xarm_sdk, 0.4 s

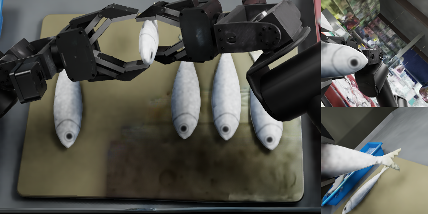R 471 89 1007, 15 90 -40, -72 -18 -67, 52. L 444 96 1045, 13 -99 11, -71 -17 -68, 73. Camera 153 -2 1624, 30 11 -95, 3 -99 -10
right.set_servo_cartesian([470.8, 88.9, 1007.0, -120.8, 38.4, -30.0])
right.set_gripper_position(413)
left.set_servo_cartesian([443.6, 96.4, 1044.8, -81.1, -46.6, -178.7])
left.set_gripper_position(578)

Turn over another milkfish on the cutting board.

right.set_servo_cartesian([469.9, 84.0, 1003.0, -124.3, 33.7, -30.3])
right.set_gripper_position(368)
left.set_servo_cartesian([440.5, 119.7, 1041.1, -81.7, -46.8, -178.2])
left.set_gripper_position(584)
